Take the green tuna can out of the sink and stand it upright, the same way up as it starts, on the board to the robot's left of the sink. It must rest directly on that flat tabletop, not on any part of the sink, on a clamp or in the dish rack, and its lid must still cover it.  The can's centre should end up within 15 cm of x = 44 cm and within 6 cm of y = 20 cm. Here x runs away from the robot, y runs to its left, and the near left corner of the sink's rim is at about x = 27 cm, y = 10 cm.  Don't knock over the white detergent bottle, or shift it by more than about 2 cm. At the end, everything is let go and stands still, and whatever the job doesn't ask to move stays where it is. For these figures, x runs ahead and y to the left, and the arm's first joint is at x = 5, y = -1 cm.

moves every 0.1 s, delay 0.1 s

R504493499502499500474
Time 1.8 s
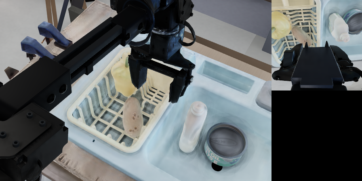C554 R507610329496597475416510554056

R505486496503498500474
R515485492505498500486
R523487488505498500500
R528491486505499500500
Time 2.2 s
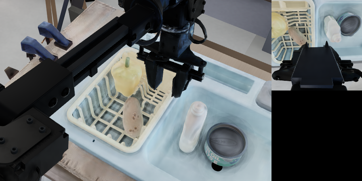C554 R512607327498598479415509551031

R529495486505500501500
R529499485504500501500
R530502487505499500500
R529509488505499501500
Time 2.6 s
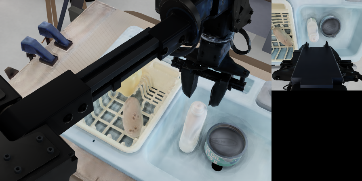C554 R524603321500599486414507550031

R528515488505500502500
R524520489505500501500
R522525490505499501500
R515527492504498502500
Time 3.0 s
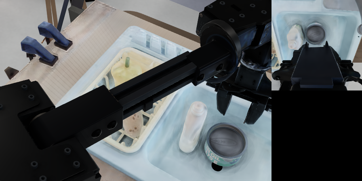C554 R536608317503600495413505549031

R508527494503499502500
R504523496502499502500
R500514498
R499512500
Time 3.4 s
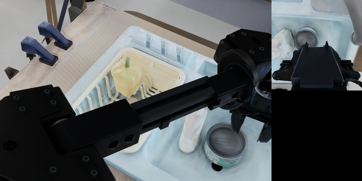C554 R541616314503600499412503548031

R498513501
R498513500
R497513501
R498511501
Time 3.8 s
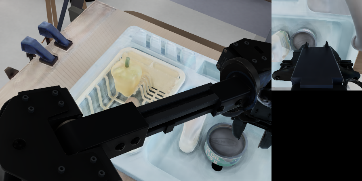C554 R542619314504600499412503548031

R498511501
R497511501
R496510500
R496507501
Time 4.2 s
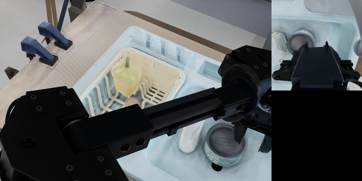C554 R543622314504600499412503548031

R496504501
R495503502
R496503502
R496503502
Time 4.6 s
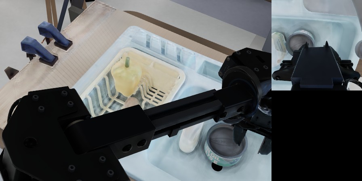C554 R543623313503600499412503548031

R497503501
R497502501
hold
hold
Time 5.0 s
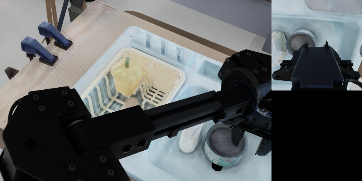C554 R542624313502600499412502548031

hold
R498502502
R498504503
R499504501
R497505503
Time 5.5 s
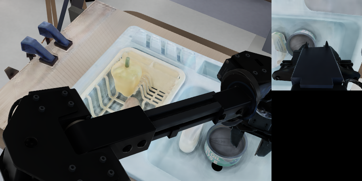C554 R542624313502600499412502548031

R497506504
R497504503
R498504502
R499506501
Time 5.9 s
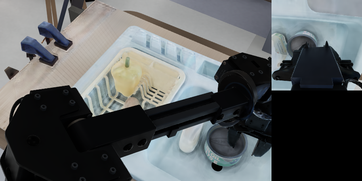C554 R542626314502600500412502547031

R499506501
R498507501
R499508501
R499507501
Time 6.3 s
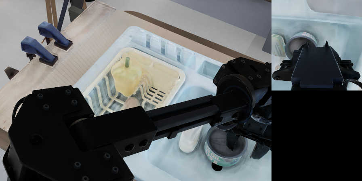C554 R542628314502600500412502547031

R498508501
R500500500
R500500500500500500500
R499502500
R499502500
R499502500500500500469
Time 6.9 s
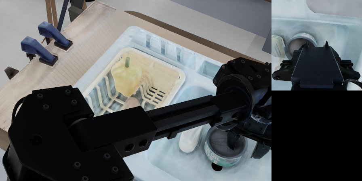C554 R542628314503600500412503547031

R500502500500500500469
R500503500499501500483
R500502499499501500494
R499502499500500501494
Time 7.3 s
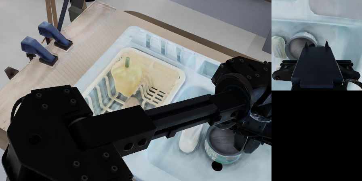C554 R542628315503600501412502547006

R499502499500500501494
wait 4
R500491500
R500482500
R501471500
R501462501
R503457502
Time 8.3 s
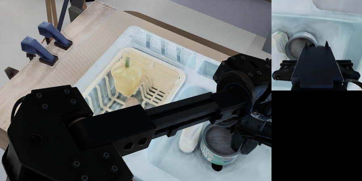C554 R540626314498600498411499547006

R502454501502500497494
R501455501501500497494
R502455501501500497494
R499457502502496498494
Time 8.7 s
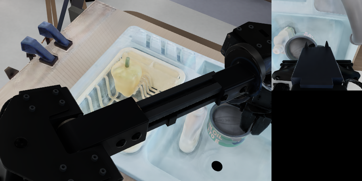C554 R540611315498600498411499546006

R496457502502492497494
R485466507502490497494
R475474511501490498494
R467483515501488499494
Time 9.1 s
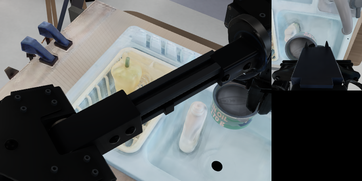C554 R538599316500600499408501540006

R465489517502487498494
R464493515501488498495
R465492516502488498494
R466492516502488498494
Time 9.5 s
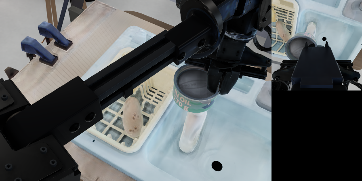C554 R525598322499600498403499525006

R466493516502488497495
R465493516502488498494
R464493516502488498494
R465494515502487498494
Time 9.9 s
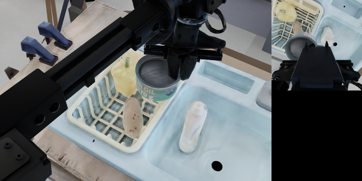C554 R512598329499600498401499510006

R465495515502488498494
R466494515502488498494
R466494515502488498495
R465495515502489498494
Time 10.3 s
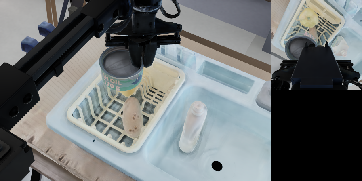C554 R499599335499600498400499494006

R464495515502489499494
R465495515502488499495
R465496515503488499495
R466499515503488499495
